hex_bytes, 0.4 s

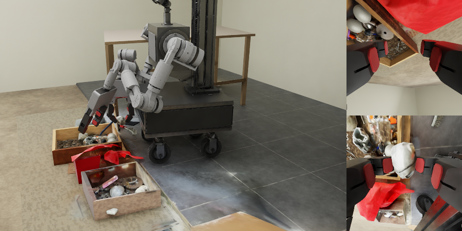R -354 781 2017, -3 99 -11, 93 7 37, 34. L -503 719 1773, -46 87 19, -43 -4 -90, 106. Base. Camera 949, 0 34 94, 100 0 0

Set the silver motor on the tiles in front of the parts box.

800800800800800800C4A80080080080080080000077581587D
